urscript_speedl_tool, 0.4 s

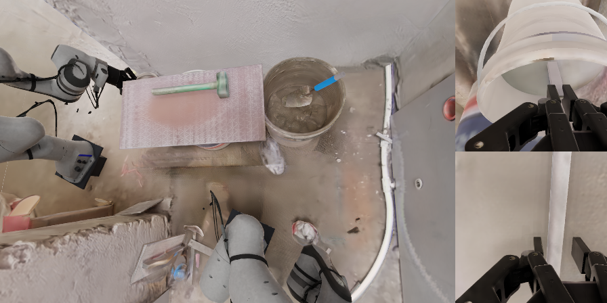R 159 1155 -353, 0 100 0, -80 0 60, 39. L -620 943 489, 51 86 -7, 17 -2 99, 12. Camera 1149, -20 97 17, 98 20 0

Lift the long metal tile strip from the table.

speedl(in_tool([0.002, -0.002, 0.006, 0.00, 0.01, 0.01]), a=5) # right
rq_move(147) # right
speedl(in_tool([0.008, -0.001, 0.041, 0.01, 0.05, 0.00]), a=5) # left
rq_move(254) # left
